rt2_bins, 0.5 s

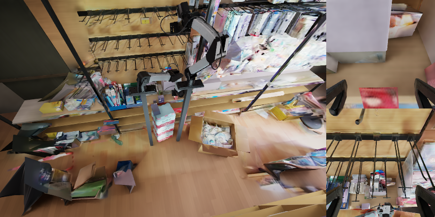R 274 -132 806, 83 -1 -55, 0 -100 2, 98. L 291 -181 133, 82 1 -58, 0 -100 -1, 90. Camera -742 163 1234, 59 -11 -80, -18 -98 0

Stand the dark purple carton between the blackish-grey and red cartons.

0 128 128 128 128 128 128 0 125 124 164 130 129 123 18
